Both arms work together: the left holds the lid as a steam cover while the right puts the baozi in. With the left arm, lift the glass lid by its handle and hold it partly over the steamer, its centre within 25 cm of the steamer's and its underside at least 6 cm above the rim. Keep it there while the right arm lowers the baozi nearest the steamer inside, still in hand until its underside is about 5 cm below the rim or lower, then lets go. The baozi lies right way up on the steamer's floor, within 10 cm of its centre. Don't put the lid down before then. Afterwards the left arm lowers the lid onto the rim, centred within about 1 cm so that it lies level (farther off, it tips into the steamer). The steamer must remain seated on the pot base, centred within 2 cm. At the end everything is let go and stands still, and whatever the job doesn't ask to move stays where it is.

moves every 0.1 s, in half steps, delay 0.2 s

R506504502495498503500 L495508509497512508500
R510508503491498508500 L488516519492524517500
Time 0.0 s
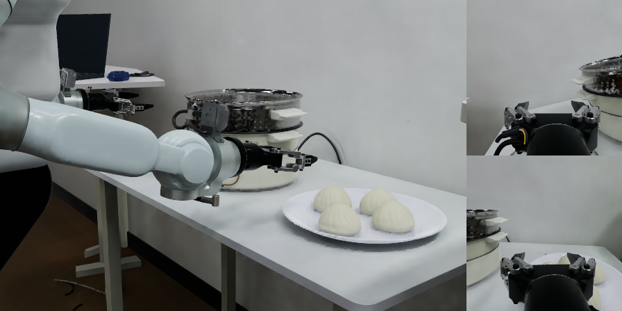C513 R532560506569514571571506430090e413522402 L441548622580506559557523421090e317526518

R519506505487496510500 L477518536493534525500e420472628
R522508507483494512500 L477522536492540527500e423462648
R527510508478494516500 L476532537493542532500
R528512509476492517500 L476536537491542531500
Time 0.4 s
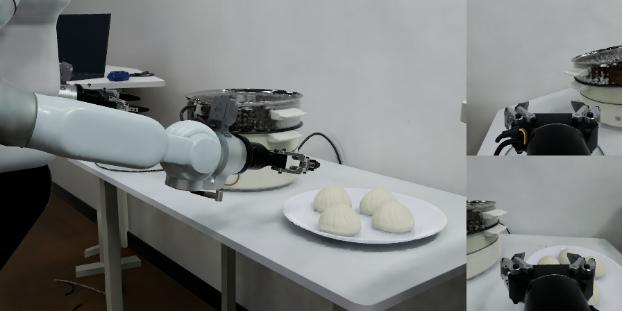C513 R535565507565527571573506431090e418521400 L438553625590522537532523408090e308522536

R530510511478492516500 L478532541491542528500
R531514509475492516500 L477536543489540530500
R527516511475492516500 L478538541491540531500
R527516511476492517500 L480540538489540530500
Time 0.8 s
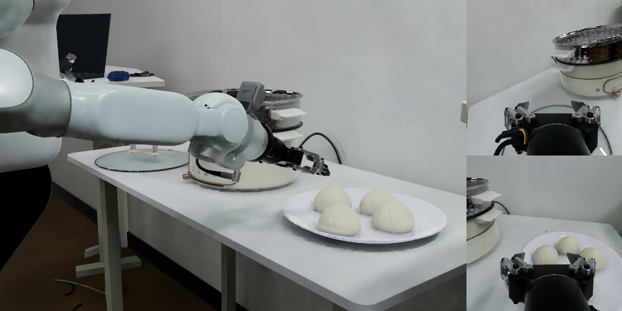C513 R539571507556549567575505434090e430521399 L434561631590544505497518402090e304514564

R524518508479492517500 L482542536489540530500
R524514508482494514500e586478496 L482542536489540530500
R519512505484496510500e580472492 L486534535492534524500
R516512502484494508500 L490530533494526521500
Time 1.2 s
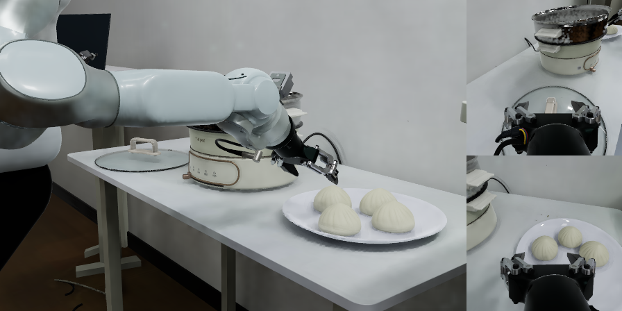C513 R543575509545565560577506436090e444520400 L430569635575561475464506407090e311506588

R510506500492496504500 L496516518496514512500
R506498502 L503502512
hold
hold
